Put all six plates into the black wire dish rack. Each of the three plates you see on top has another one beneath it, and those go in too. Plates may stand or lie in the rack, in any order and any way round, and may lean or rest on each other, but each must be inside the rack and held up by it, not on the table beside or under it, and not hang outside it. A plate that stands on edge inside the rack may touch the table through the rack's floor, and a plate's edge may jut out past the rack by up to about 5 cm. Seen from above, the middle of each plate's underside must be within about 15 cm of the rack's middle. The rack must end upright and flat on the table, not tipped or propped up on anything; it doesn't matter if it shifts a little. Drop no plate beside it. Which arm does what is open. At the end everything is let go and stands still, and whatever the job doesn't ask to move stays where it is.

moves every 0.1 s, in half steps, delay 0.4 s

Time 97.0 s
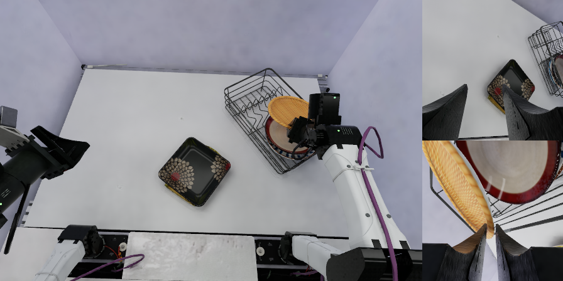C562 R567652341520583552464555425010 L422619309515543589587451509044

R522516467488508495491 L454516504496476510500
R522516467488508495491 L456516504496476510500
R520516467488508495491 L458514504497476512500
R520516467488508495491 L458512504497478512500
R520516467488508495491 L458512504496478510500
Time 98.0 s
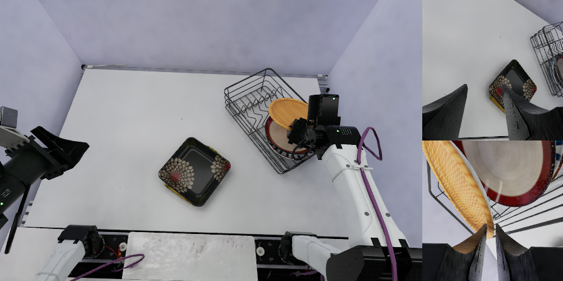C562 R568652341521583551463555425010 L422619309514544589587452511044

R517506477492504496491 L458512504496478510500
R517506477492504496491 L458512504496476510500
R517506477492504496491 L458512504496478510500
R515506477492504496491 L458512504496478510500
R515504477492504496491 L458512504496476510500
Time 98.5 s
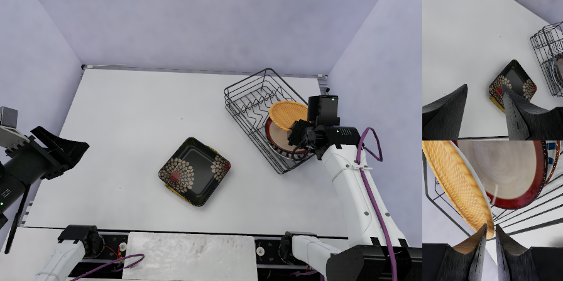C562 R568654340522585549462553424010 L422619309514544589587452511044

R515506477492504496491 L458512504497478512500
R515506477492504496491 L458512504496478510500
R515504479494504496491 L458512504496476510500
R515504479494504496491 L460512504496478510500
R515504479494504496491 L458512504496478510500
R515504479494504496491 L458512504496476510500
R500500500500500500491 L500500500500500500500
R500500500
L494500500
L482502503500490504500
L476502505500486506500
L472502507500484506500
L472504507500484506500
L470504507500482506500
L468504508500482506500
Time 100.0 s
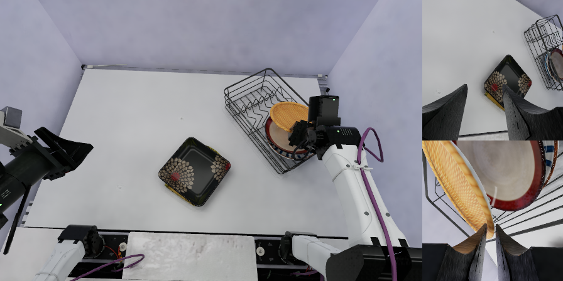C562 R569654339522585548462553424010 L425619308520544588586449505044

L468504508500482506500
L468502508500482506500
L468504508500482508500
L468504508500482508500
L466504508500482508500
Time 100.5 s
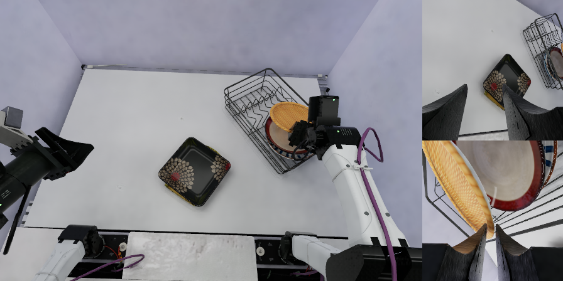C562 R569654339522585548462553424010 L425619308521544587586449504044

L464504508500480508500
R498510498502498498491 L466504508500480508500
R498522496506496496491 L466504508500480508500
R498542492510494492491 L466504508500480508500
R500550490513492489491 L464504510500480508500
R500548496517492487491 L464504510500480508500
R500546504519492487491 L464504510500480508500
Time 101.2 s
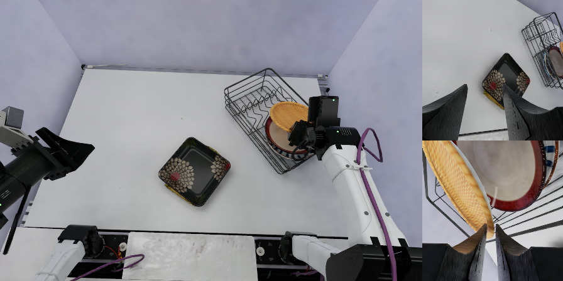C562 R569655340522585548462553424010 L426619308522544587586449504044

R503538512517494489491 L466504508500480508500
R501538512512494491491 L466504508500480508500
R498538504502494492491 L468504508500482508500
R496540492494494494491 L468504508500482508500
R496532490490494494514 L468504508500482508500
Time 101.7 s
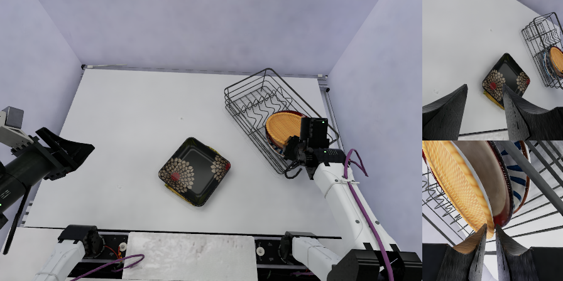C562 R569668335523582552465557426010 L426619308522544587586449504044

R495530488488494497513 L468504508500482508500
R495528486488494497512 L468504508500482508500
R495524488490494496500 L468504508500482508500
R495522488490494496500 L468504508500482508500
R496518490490496496500 L468504508500482508500
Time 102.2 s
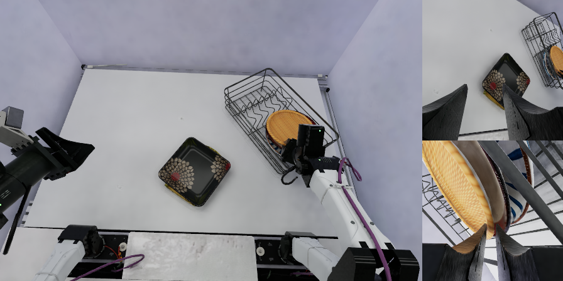C562 R569671337525578557466562429016 L426619308522544587586449504044

R496518490490496498500 L468504508500482508500
R493510486490496498500 L470504507500482508500
R491500480490496498500 L470504507500482508500
R491500480492496498500 L472502507500484506500
R493502482492496498500 L472502507500484506500
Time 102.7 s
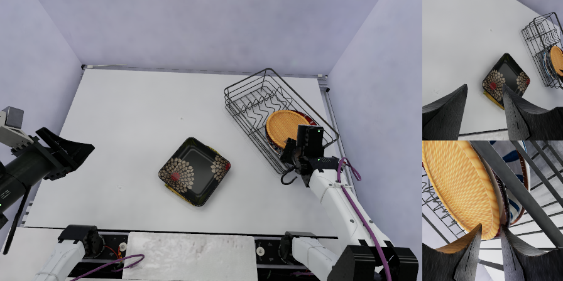C562 R569672336525579556467561428022 L426619308522544587586449504044

R495500484492496498500 L474502505500486506500
R495504486492498498500 L476502505500486506500
R495506486490498498500 L476502505500486506500
R495504486492498498500 L476502505500486506500
R497504486492498498500 L476502505500486504500
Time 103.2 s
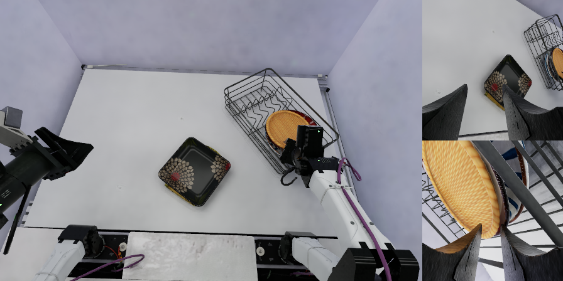C562 R569672336524579556468561428022 L425619308520544588586449505044

R497504488492498498500 L476502505500486504500
R497504488492498498500 L480502505500488504500
R497504488492498498500 L480502505500488504500
R497504488492498498500 L480502505500490504500
R497504488492498498500 L482502505500490504500
R498502490494498498500 L482502505500490504500
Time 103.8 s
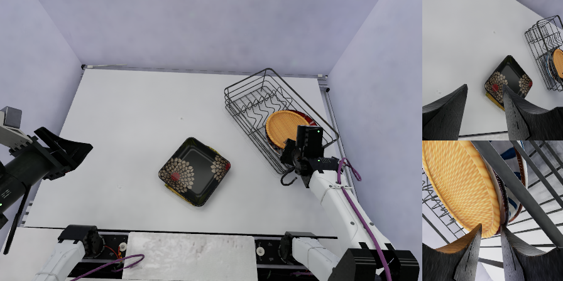C562 R568672336524579556468561428022 L424619308519544588586450506044

R498502490494498498500 L484502503500490504500
R498502492494498498500 L484502503500492504500
R500502492 L484502503500492504500
R500502494 L484502503500490504500
R500502494 L484502503500492504500
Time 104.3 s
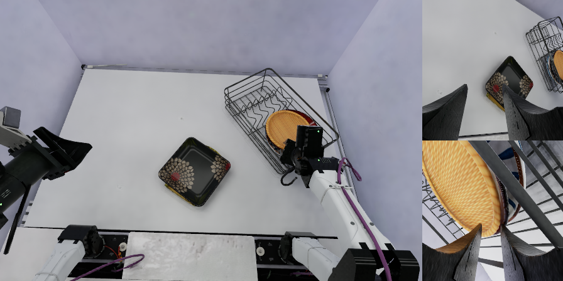C562 R568672335524580555468560427022 L424619309518544588586450507044

R500502494 L484502503500492504500
R500502494 L484502503500490504500
R500502494 L486502503500492504500
R500502494 L486502503500492504500
R500502496 L484502503500490504500
L484502503500492504500
R502498502 L484502503500492502500
R502498502 L484502503500492502500
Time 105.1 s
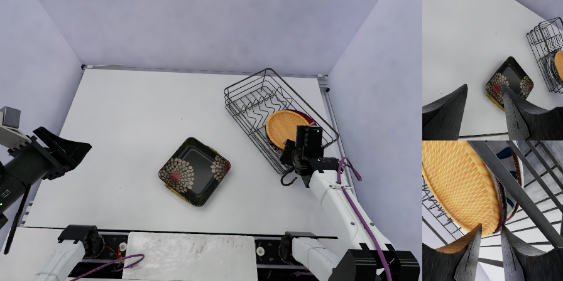C562 R568672335524580554468559426022 L424619309518544588586450508044

R502498504 L486502503500492504500
R502498504 L488502503500494504500
R502498502 L488502503500494504500
R502498504 L488502503500492502500
R502498504 L488502503500494504500
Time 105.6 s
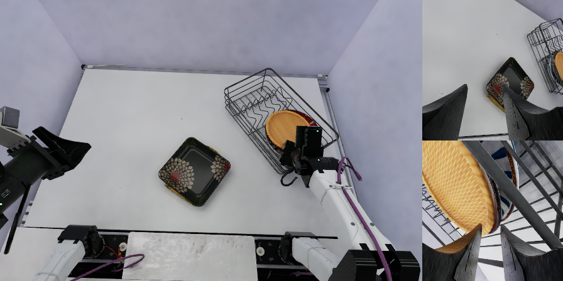C562 R568673334524581553469558425022 L423619309517544588586450508044

R502498502 L488502503500494504500
R502496504 L488502503500492502500
R502498504 L488502503500494504500
R502498502 L488502503500494504500
R502498504 L488502503500492502500
R502498504 L488502503500494502500
R502498504 L488502503500494504500
R498484494 L488502503500494502500
R493470484 L488502503500494504500
R483448475502498498500 L488502503500494504500
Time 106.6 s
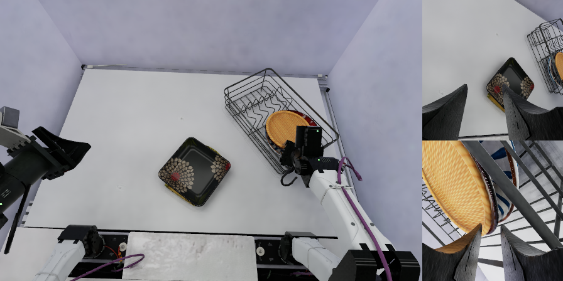C562 R568673334524581553469558425022 L423619309517544588586450508044

R476430469504496500500 L488502503500494504500
R444426465502474502500 L488502503500494504500
R416434458500456504500 L488502503500494504500
R383460450498430506506 L490502502500494502500
R361480443496412508506 L492502502
R357498437500402508507 L492502502
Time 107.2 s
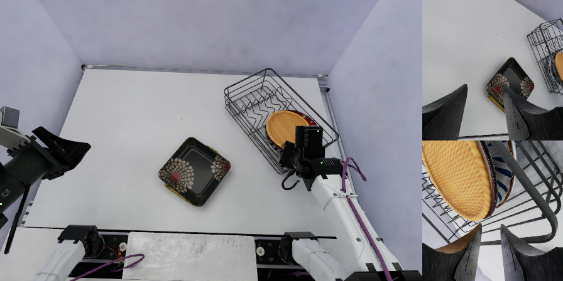C562 R564666330522581554473558424022 L423619309517544588586450508044

R355506435504398510500 L494502502
R358518429508396510505 L494502500
R362530427511396511500 L494502500
R366540428517396513500 L494502502
R371542432521398517500 L494502502
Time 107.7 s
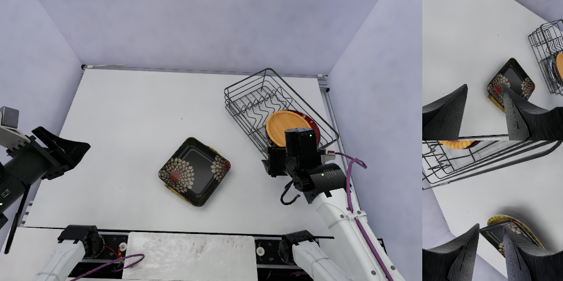C562 R543658320496581558507558419029 L423619309516544588587451509044

R389546449523416517500 L494502502
R406546465523434519500 L494502502
R433536489519458517500 L494502502
R452526504515476515500 L496502502
R467506514513486513500 L496502502
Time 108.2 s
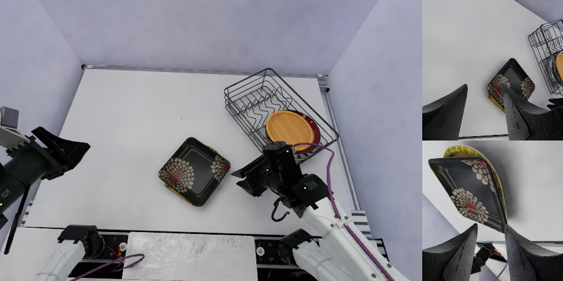C562 R519668303457580543554560441032 L423619309516544588587451509044

R475496513511492513500
R480496509509494512500
R484500505504494510500
R486502503504496508500
R486504501502496508500
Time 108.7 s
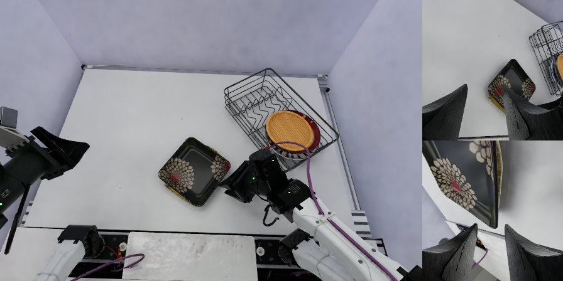C562 R513673301448576539560565454032 L422619309515544589587451510044

R488504501502496508500
R488504503502496508500
R490504502502496508500
R490502502502496508500
R490504502502496508500
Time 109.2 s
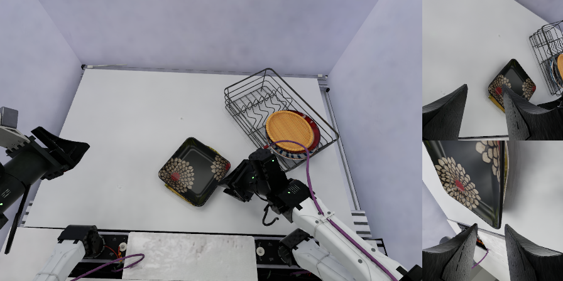C562 R512673301447575540560566456032 L422620309515544589587451510044

R490504502502498508500
R490504502502498508500
R490504502502498508500
R488502505502498508500
R488502505502498508500
R490500504502498508500
R490498504502498508500
R490500502500498508500
R490500502500498506500
R490500502500498506500
R488512509500496506500
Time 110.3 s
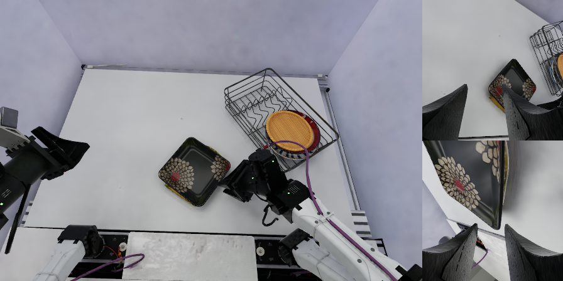C562 R512673301447574540560567456032 L422620309514544589587451510044

R485524515500496506500
R479538521500494506500
R477546525502494506500
R473544529506494508500
R470540532508494510500
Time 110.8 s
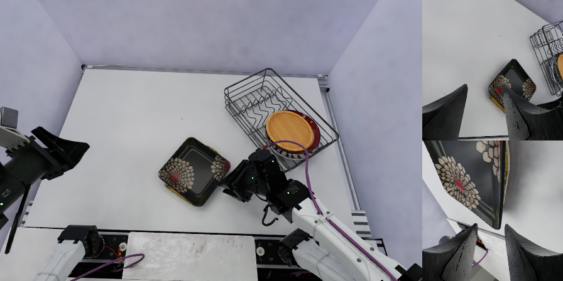C562 R511674301446574540560567456032 L422620309514544589587451510044

R467526530509496512500
R465516530511496511500
R471500521511496511500
R479494515508498510500
R486492509506500510500
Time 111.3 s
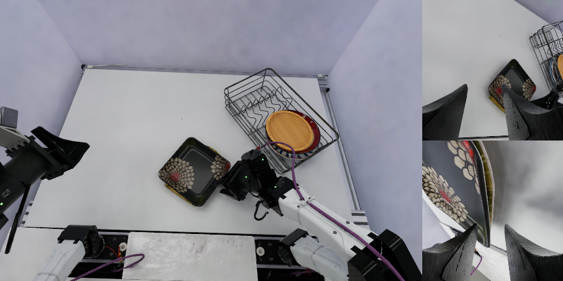C562 R509684304447577536562564455032 L422619309514544589587451510044

R490494506504500508500
R490496504502500506500
R492498502502500506500
R492498502502500506467
R492498502502500506467
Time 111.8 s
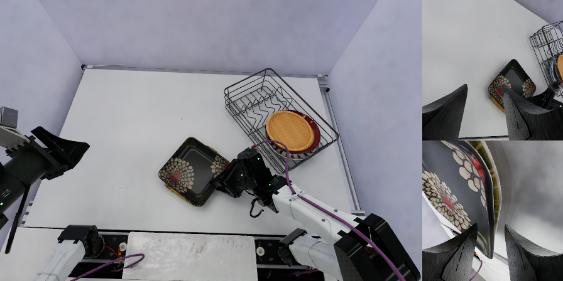C562 R506686307445574538561567458032 L422619309514544589587451510044

R492498502502500506479
R494498502500500506493
R494500502500500506493
R494500502500500506493
R494500502
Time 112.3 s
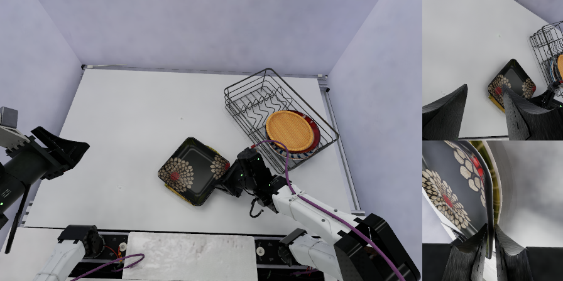C562 R506686307444574538561567459008 L422619309514544589587451510044

R494500502
R494500502
R494500502
R494500502
R496498502
R496498502
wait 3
R496486502500500504493
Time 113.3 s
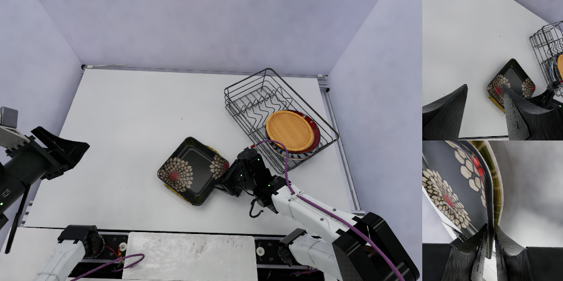C562 R505686307443573538560569459008 L422619309514544589587451510044

R492474504502500506493
R487452511506500510493
R481430515511498511493
R477406519513498515493
R475390523517498517494
R473364527521498523494
R470334532527496529495
R478292535534498532495
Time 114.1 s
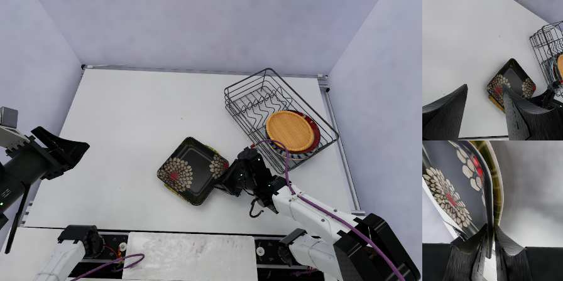C562 R505683307442572539560570460006 L422619309514544589587451510044

R488254539538498536494
R522242543540504536494
R554250541538506530494
R592292542531512521494
R616330536525512511494
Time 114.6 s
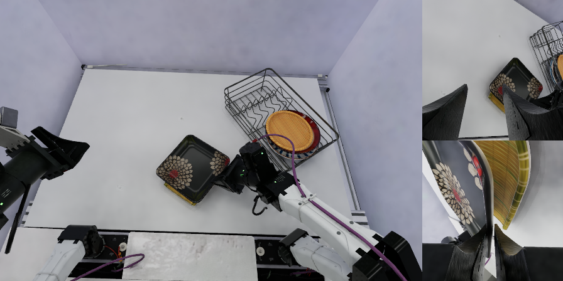C562 R505672307442571539559570460006 L422619309514544589587451510044

R630370536520512505494
R636392533518510503494
R634410537518508501494
R630422542518506501494
R628434544520506499494
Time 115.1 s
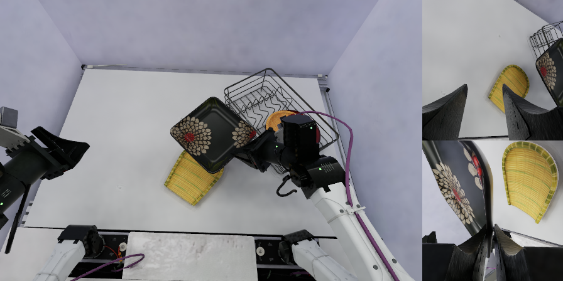C562 R522642319444562555545578457006 L422619309514544589587451510044

R626438548520506499494
R622454548516506497494
R623470550512508495494
R606490543508508498494
R592502536504508498494
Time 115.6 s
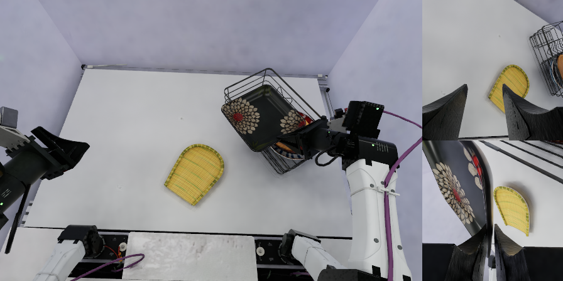C562 R559639329462568562536573442006 L422619309514544589587451510044

R561506523506504498494
R541502518506500494494
R521490513510496494494
R510488509512496495494
R504478510514494497494
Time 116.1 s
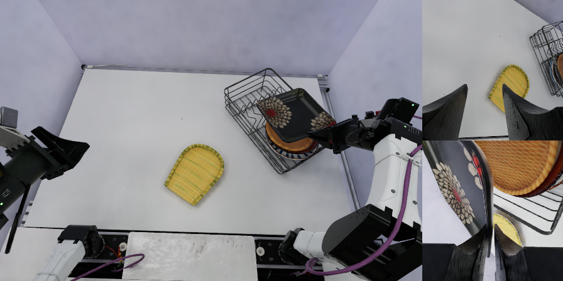C562 R582649335470576558527565429006 L422619309514544589587451510044

R503472512516494497494
R501470512516494499494
R499466512518494499494
R499466512518496499494
R499464512518496499494
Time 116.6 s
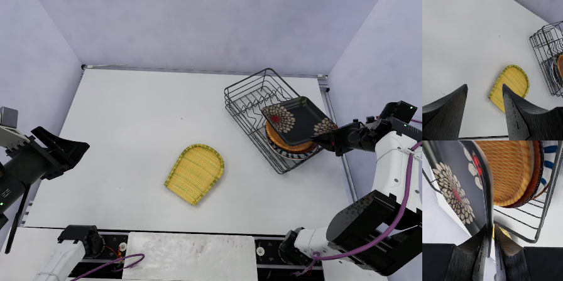C562 R585653334472579555528561426006 L422619309514544589587451510044

R499464512518496499494
R497464512518494499494
R497464512518494499494
R497462512518494501494
R497462512518494501494
R497462512518496501494
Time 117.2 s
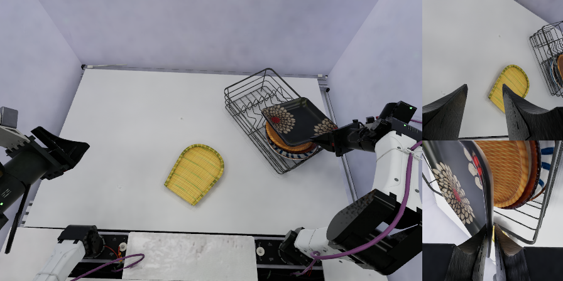C562 R585654334472579554528561426006 L422619309514544589587451510044

R497462512518496501494
R495476516522494499494
R493488518524494499494
R489508521528494499494
R485516521530494499494
R489512525532494496494
R493500526532494494494
R499498518522496491495
R500506506508498492495
R502506498502498492494
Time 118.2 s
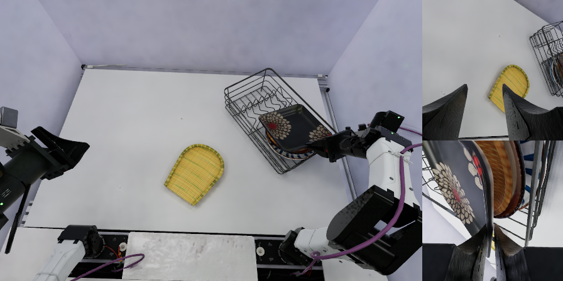C562 R584664334471579554527561426006 L422619309514544589587451510044

R502508494496500490495
R502508494496500490517
R502506494496500490516
R502504494498500492515
R498496498
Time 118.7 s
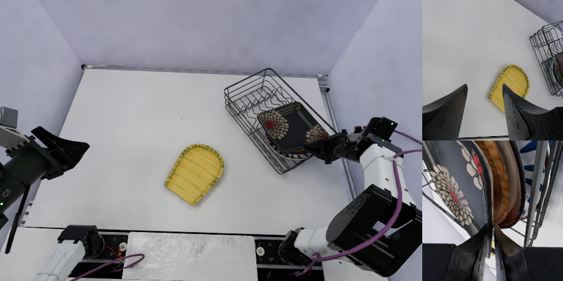C562 R583667335471575559528566430006 L422619309514544589587451510044

R498494498
R498494498
R498494498
R500486492
R501478488
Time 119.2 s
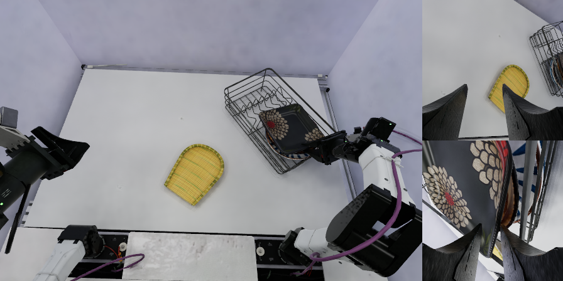C562 R584668335474577558529563429022 L422619309514544589587451510044

R501480488
R499480488
R498480490
R498480490
R498480490
R498480490
R498480490
R500480492
R502482494
R504488500
R504492502
R504492504
R504492504
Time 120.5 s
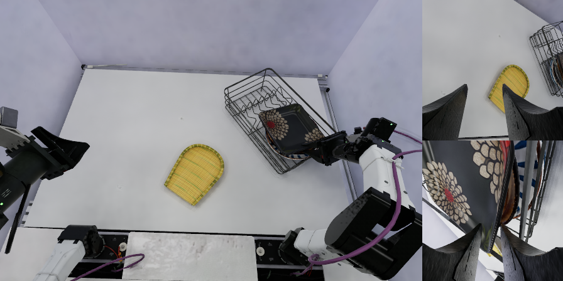C562 R583667333473578557530563429022 L422619309514544589587451510044

R504492504
R506492504
R506492504
R504492504
R504494504
R504494504
R504494504
R510482494
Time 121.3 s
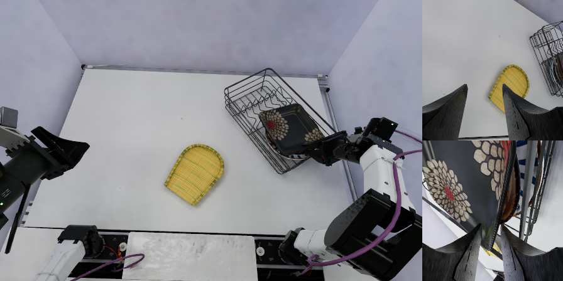C562 R583667333473578557531563429022 L422619309514544589587451510044

R513468485
R515452475
R508442468500496500500
R469440472498490500500
R433444477496484502500
R381458482494478502505
R347470485492474502505
R331486480492476502506
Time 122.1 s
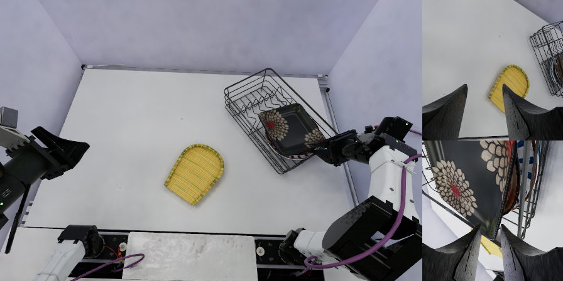C562 R587659330476577559532563429022 L422619309514544589587451510044

R333506474490480502500
R340532462488486505505
R346544461490488504500
R354554461496490504505
R358556461500492506500
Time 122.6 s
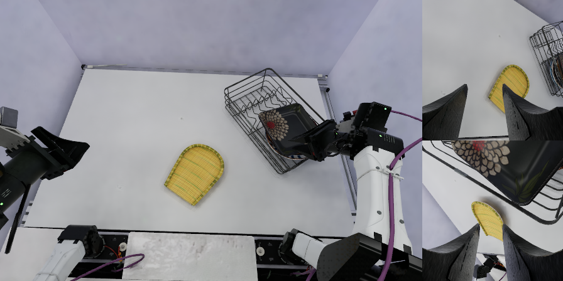C562 R562649328466576555547564440028 L422619309514544589587451510044

R368570460504494508500
R374578460505496512500
R394592469505502512500
R411596478507504514500
R442582499509510512500
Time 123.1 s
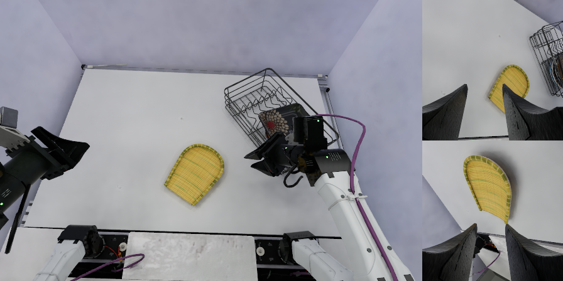C562 R529655315454577544558563449034 L422619309514544589587451510044

R463566512510512509500
R479542523510514508500
R485536523508512506500
R491530516504510504500
R495526512502508502500
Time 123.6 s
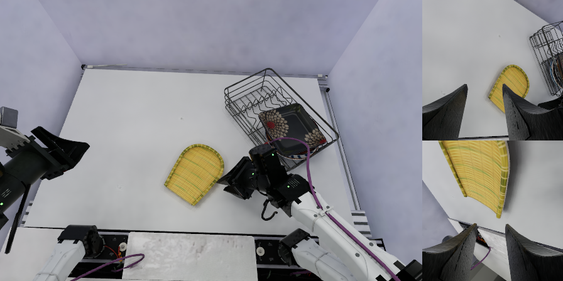C562 R511673303447576538560566453034 L422619309514544589587451510044

R498522508500508500500
R498522506498506498500
R500524504498506498500
R500524502498506498500
R500524502498506498500
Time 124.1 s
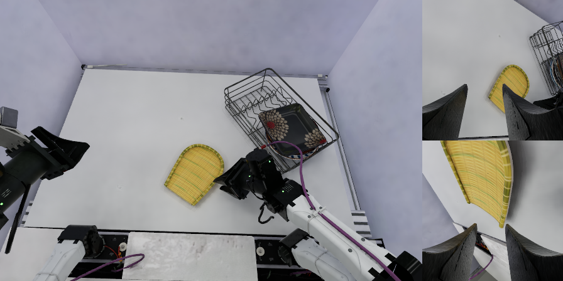C562 R509675305445571544555570455034 L422619309514544589587451510044

R502524502496506498500
R502526500496506498500
R502526500496506496500
R502524500496506496500
R502526500496506496500
R502526500496506498500
R496536504496504498500
R490548506
R485564511
R481570511
R477568517
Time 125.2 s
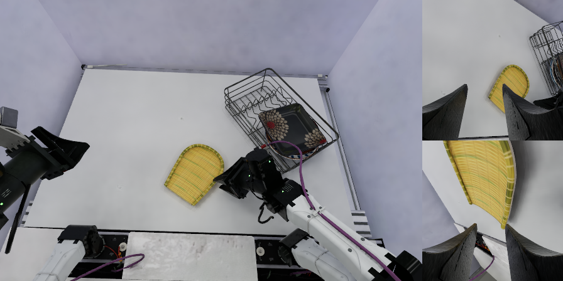C562 R509675305445571544555570455034 L422619309514544589587451510044

R473562523502504500500
R475548527504504502500
R477538525506506502500
R485524519506506502500
R491516512504506502500
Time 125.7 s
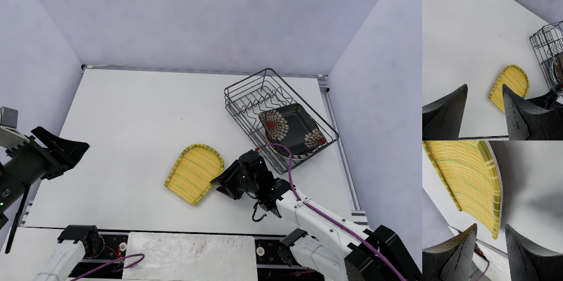C562 R506684306446574541557568453034 L422619309514544589587451510044

R496514506502506500500
R500516504500506500500
R502518504500506498500
R502518502500506498500
R502518502498506498500
